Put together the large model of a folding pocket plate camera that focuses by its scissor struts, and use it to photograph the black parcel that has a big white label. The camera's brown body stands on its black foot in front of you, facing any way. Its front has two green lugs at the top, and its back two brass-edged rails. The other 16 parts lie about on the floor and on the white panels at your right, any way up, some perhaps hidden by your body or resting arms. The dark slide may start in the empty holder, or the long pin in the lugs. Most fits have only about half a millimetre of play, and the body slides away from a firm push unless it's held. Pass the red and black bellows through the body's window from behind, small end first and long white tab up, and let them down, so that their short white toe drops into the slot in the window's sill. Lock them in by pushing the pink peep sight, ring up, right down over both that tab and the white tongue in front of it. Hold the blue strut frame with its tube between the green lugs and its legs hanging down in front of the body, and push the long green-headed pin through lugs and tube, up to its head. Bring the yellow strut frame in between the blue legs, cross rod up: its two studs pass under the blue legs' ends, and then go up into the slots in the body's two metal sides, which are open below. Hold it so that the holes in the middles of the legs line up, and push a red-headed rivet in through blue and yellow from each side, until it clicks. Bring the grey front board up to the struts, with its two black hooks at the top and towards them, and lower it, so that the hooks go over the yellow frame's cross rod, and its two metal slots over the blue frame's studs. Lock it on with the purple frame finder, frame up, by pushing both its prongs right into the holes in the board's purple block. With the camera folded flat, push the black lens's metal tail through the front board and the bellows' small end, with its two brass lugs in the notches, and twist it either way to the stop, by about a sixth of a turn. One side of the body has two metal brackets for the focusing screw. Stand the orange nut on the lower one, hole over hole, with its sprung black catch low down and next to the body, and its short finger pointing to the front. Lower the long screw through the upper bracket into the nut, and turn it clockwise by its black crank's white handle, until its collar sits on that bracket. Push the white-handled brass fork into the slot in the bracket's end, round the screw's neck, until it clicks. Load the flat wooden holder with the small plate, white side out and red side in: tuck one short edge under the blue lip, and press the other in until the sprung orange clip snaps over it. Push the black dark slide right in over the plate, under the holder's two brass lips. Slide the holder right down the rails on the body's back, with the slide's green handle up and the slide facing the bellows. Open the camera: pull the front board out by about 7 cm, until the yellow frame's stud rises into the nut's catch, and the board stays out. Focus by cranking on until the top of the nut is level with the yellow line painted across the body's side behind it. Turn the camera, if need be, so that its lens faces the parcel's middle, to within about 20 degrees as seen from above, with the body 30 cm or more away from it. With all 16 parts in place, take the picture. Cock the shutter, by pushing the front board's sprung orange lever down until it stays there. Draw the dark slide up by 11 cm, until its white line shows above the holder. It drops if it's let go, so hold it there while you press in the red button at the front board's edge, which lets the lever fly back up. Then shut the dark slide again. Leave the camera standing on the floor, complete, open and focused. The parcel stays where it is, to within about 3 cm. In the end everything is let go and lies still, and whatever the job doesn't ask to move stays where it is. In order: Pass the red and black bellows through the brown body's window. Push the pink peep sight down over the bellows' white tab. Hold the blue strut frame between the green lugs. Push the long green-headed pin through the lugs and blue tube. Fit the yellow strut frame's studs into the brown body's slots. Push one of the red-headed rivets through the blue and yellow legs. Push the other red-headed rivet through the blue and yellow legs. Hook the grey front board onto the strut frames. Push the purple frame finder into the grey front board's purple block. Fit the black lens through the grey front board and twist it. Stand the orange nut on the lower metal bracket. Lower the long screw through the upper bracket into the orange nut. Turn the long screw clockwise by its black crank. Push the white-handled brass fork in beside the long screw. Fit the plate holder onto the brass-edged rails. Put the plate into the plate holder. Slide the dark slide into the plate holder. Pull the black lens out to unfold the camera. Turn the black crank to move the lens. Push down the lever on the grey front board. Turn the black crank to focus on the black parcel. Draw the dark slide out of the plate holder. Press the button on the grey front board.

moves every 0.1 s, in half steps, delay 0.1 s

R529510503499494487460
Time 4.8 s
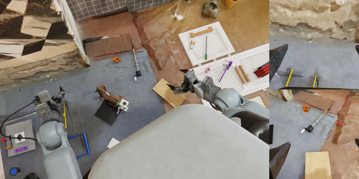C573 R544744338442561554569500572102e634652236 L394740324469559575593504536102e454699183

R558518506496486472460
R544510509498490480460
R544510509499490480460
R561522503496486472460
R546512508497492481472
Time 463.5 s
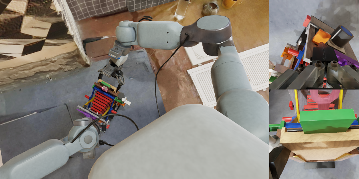C573 R465744323466574442414500550095e565650339 L455749283498596529400498497000e385638217

L496530500
L498526499
L499528497
L499526497
L499522497
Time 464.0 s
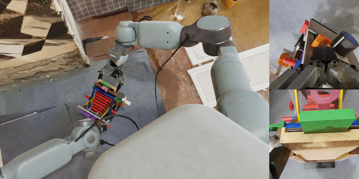C573 R465744323466574442414500550095e565650339 L455755283498596529400498497000e386641219

L499518497
L499518497
L499510497
L499504497
L499488497
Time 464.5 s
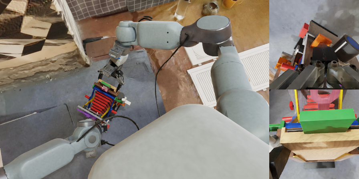C573 R465744323466574442414500550095e565650339 L455758284498596529400498497000e387642219

L498470499
L498458499
L498454504
L499434497
L499412491e488472465
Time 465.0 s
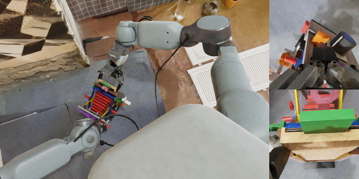C573 R465744323466574442414500550095e565650339 L455749282497596527400498497000e385639217

L502438496e494484474
L506476502
L499496502
L497498501
L497498501
L497496501
L497496501
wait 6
L524464514508506501524
L550428527515514500524
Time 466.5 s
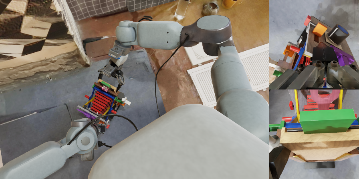C573 R465744324466574442414500550095e565650339 L455739282496595530400497498004e384635215

L570410535519522497519
L566410534518522499506
L564410533518520499500
L564410533518520499500
L559434539516518498500
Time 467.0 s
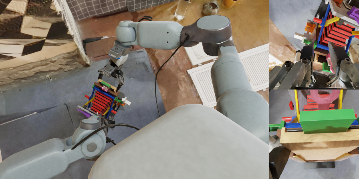C573 R465744324466574442414500550095e565650339 L472716290504590544401497515024e385633222

L554460542514516497500
L534482529509510499500
L520506525504506500500
L515520528
L512526522502502501500
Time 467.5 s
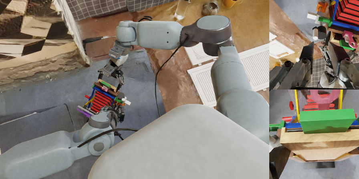C573 R465744324466574442414500550095e565650339 L480712299509586550403497524024e387633231

L511522515
L511518509501502498500
L509514510
L507514509
L509514510500502500500
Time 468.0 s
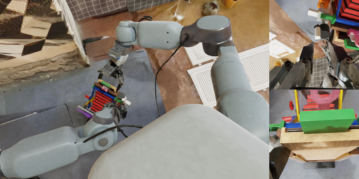C573 R465744324466574442414500550095e565650339 L482715302510585552403496525024e389635234

L510514508
L507514505
L505510504
L504506502
L503504499
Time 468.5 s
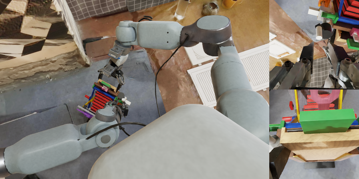C573 R465744324466574442414500550095e565650339 L483717304510585552403496525024e390637236

L503504499
L503504499
L503504499
L503504499
L503504499
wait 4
L502514505
L505524513
L504528512
